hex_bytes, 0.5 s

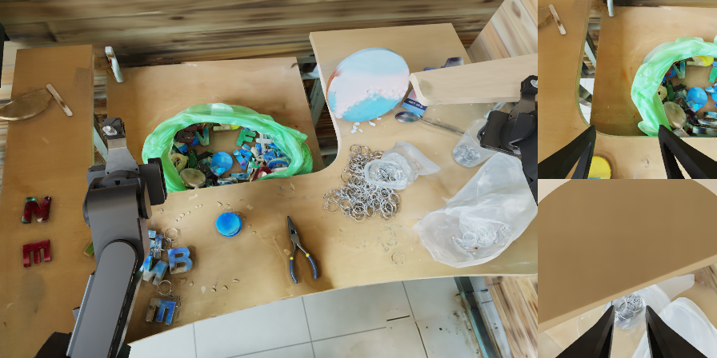R 514 614 415, 13 86 50, 97 1 -26, 30. L -172 600 291, -14 73 67, 98 0 20, 60. Camera 750, 9 90 43, 100 -10 0

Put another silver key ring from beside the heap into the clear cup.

7D466E50680E80F7F7B41800800800800800800665
